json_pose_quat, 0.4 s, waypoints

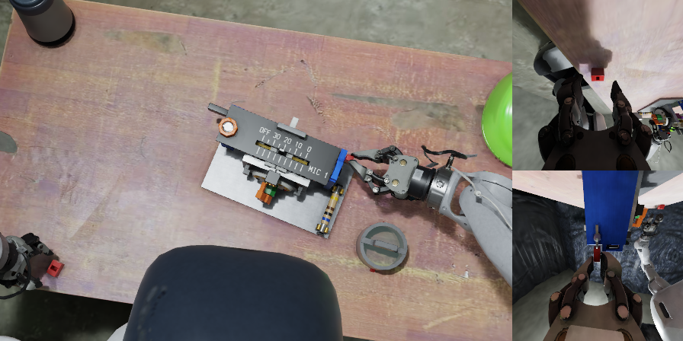R 405 -164 146, 24 93 -27, -97 25 -1, 12. L 130 399 60, -8 -25 -96, 95 -32 0, 46. Camera 181 -15 1303, 15 2 -99, 15 -99 0
{"right": {"position": [0.405, -0.164, 0.146], "rotation": [0.479, -0.490, 0.628, 0.369], "gripper": 0.012}, "left": {"position": [0.130, 0.399, 0.060], "rotation": [0.078, 0.805, 0.578, -0.107], "gripper": 0.046}}

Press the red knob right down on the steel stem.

{"right": {"position": [0.403, -0.169, 0.148], "rotation": [0.478, -0.492, 0.628, 0.368], "gripper": 0.025}, "left": {"rotation": [0.082, 0.809, 0.572, -0.107], "gripper": 0.047}}
